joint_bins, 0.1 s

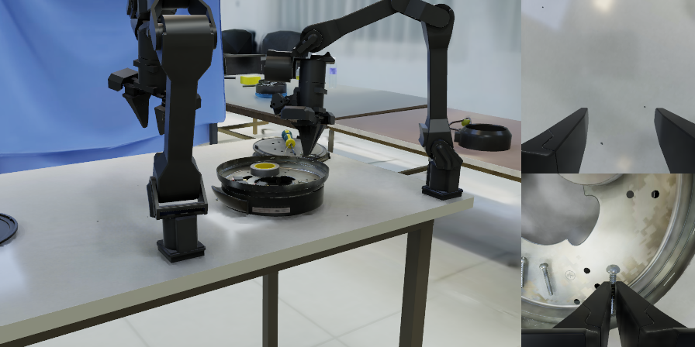R joints 52 95 72 -65 -13 17, 155 -53 103, -15 16 -97, 55 -80 -22, 2. L joints -11 66 64 -72 -1 51, 222 269 177, 28 -4 -96, -85 -48 -22, 40. Camera -805 625 385, 83 -48 -28, -50 -86 0

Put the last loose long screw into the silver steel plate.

133 130 129 127 127 121 0 128 128 128 128 128 128 118
